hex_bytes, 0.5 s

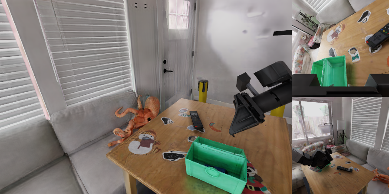R 257 282 366, -86 50 11, 44 62 65, 31. Camera 358, -3 36 93, 100 8 0

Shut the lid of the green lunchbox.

7FF81580B8137FB80095C
